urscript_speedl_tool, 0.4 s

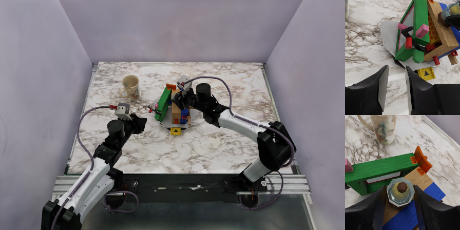R 25 756 534, -73 28 63, 61 -14 78, 43. L -137 790 427, 37 25 90, 87 -42 -24, 27. Camera 951, 1 87 50, 100 -1 0

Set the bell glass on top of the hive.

speedl(in_tool([-0.002, 0.000, 0.001, -0.44, -0.06, 0.13]), a=5) # right
rq_move(255) # right
speedl(in_tool([0.000, 0.000, 0.000, 0.00, 0.00, 0.00]), a=5) # left
rq_move(170) # left
